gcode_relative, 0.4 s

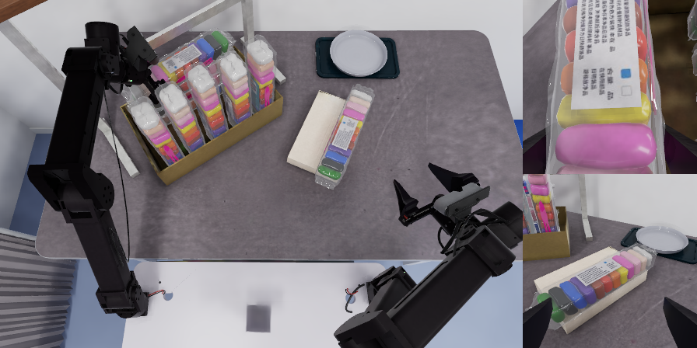R 231 -349 220, 89 37 -28, 39 -92 0, 87. L 549 226 181, 47 -41 -78, -80 -58 -17, 74. Camera 10 -20 868, 35 0 -94, -4 -100 -1

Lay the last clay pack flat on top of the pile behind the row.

T1 G91 G1 X0.0 Y0.0 Z0.0 A0.0 B0.0 C0.0 S87.5
T2 G91 G1 X-2.9 Y4.1 Z34.2 A-1.5 B-1.9 C0.2 S74.2
